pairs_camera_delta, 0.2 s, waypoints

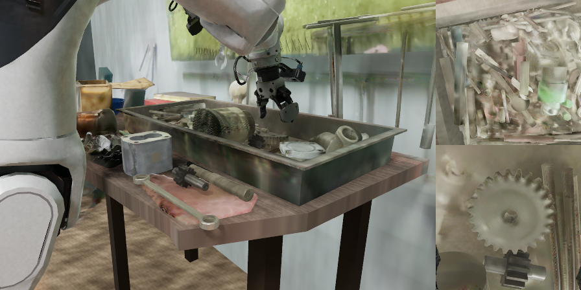R 159 -69 921, 24 90 36, 60 15 -79, 100. L -26 -356 1081, 50 71 49, 50 23 -83, 120. Camera 265, 0 -96 -28

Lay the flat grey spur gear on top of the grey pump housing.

R: position x=-1 y=+2 z=-1 rotation rx=-0.2 ry=+0.0 rz=+0.2 grip=-1
